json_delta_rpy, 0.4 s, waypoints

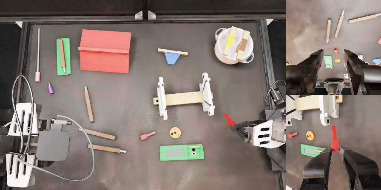R 35 -253 114, 25 47 -85, 8 -88 -46, 13. L -2 202 212, -1 -31 -95, 100 -1 0, 35. Camera 4 -1 705, 20 1 -98, -1 -100 -1

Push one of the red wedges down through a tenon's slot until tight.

{"right": {"position": {"x": 31.8, "y": -4.2, "z": 8.5}, "rotation": {"roll": 3.6, "pitch": 20.0, "yaw": -17.2}, "grip": 0.00}, "left": {"position": {"x": 0.0, "y": 0.0, "z": 0.1}, "grip": 0.62}}
